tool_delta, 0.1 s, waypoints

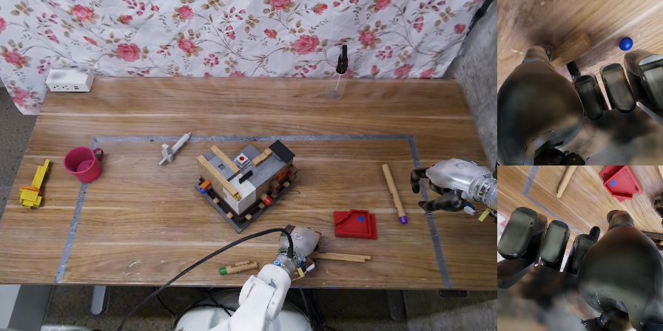R 378 769 351, -26 97 -2, 9 0 -100, 21, tips 2 -156 237, 3 -184 238, 9 -150 145, 31 -152 139, 49 -153 126. L 184 1032 297, 37 93 -2, 7 -1 100, 27, tips -33 153 225, -31 189 223, -17 159 128, 3 163 122, 21 171 111. Camera 1041, 0 87 49, 100 0 0

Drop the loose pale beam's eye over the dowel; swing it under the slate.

R500500500500501500502t500499500i500501500m500500500 L500497503502501500473t503506497i501496498
